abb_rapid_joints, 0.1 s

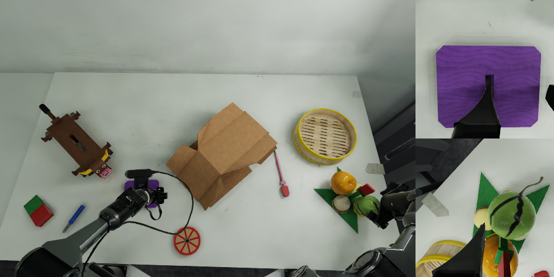R joints -48 92 -68 3 62 81, 224 -534 122, 13 -6 -99, -75 64 -14, 84. L joints -26 87 -37 18 29 -45, 267 203 29, 30 1 -95, 6 -100 1, 67. Camera 62 -21 943, 42 2 -91, 2 -100 -2
T_ROB_R: MoveAbsJ [-48.3,92.5,-67.9,3.3,62.0,80.9], vmax, fine, tool0;
T_ROB_R: g_MoveTo 83.6;
T_ROB_L: MoveAbsJ [-26.2,86.6,-37.3,18.5,29.3,-45.1], vmax, fine, tool0;
T_ROB_L: g_MoveTo 66.9;

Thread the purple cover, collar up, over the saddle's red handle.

T_ROB_R: g_MoveTo 83.1;
T_ROB_L: MoveAbsJ [-26.1,88.3,-37.0,19.4,27.6,-46.0], vmax, fine, tool0;
T_ROB_L: g_MoveTo 66.3;
